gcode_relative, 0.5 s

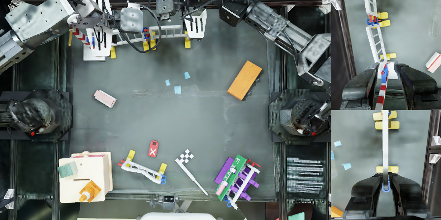R 293 -54 142, -3 24 -97, 100 4 -2, 8. L 237 151 242, 16 -18 -97, -99 -1 -16, 21. Camera 8 -8 853, 2 3 -100, 0 -100 -3

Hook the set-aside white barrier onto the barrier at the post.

T1 G91 G1 X5.6 Y-0.2 Z0.1 A0.0 B0.0 C0.0 S0.0
T2 G91 G1 X0.0 Y0.0 Z0.0 A0.0 B0.0 C0.0 S21.9
